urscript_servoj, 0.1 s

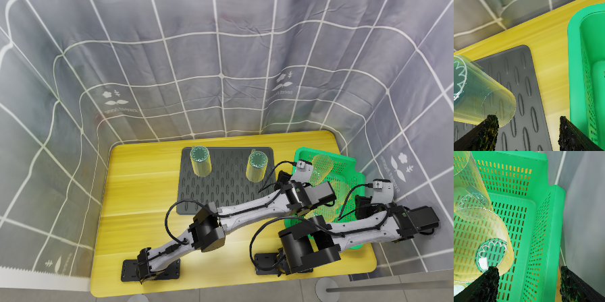R joints -79 78 63 -55 -40 -64, 163 -489 180, 69 -13 -72, -15 -99 4, 46. L joints -75 141 138 -67 -49 -43, 268 -255 157, 79 -2 -62, -25 -93 -28, 45. Camera -92 -31 992, 49 -2 -87, -4 -100 0
servoj([-1.3781, 1.3528, 1.0998, -0.9684, -0.7053, -1.1220]) # right
rq_move(130) # right
servoj([-1.3037, 2.4615, 2.4151, -1.1659, -0.8497, -0.7536]) # left
rq_move(132) # left

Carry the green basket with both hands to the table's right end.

servoj([-1.3882, 1.3318, 1.1258, -1.0067, -0.7488, -1.0131]) # right
servoj([-1.2911, 2.3803, 2.4096, -1.2507, -0.8230, -0.8028]) # left
rq_move(129) # left
